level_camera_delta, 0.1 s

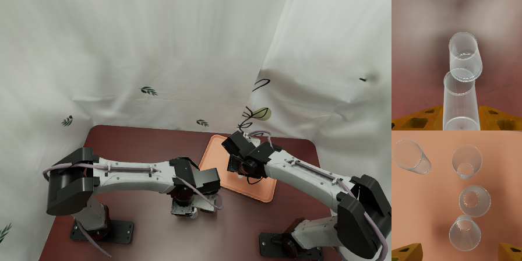R 183 772 362, 9 91 39, 97 0 -23, 56. L -23 794 227, 1 100 -1, -9 -1 -100, 25. Camera 871, 1 83 55, 100 -2 0

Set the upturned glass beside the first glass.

R504511500499502497499 L491513496498499504498
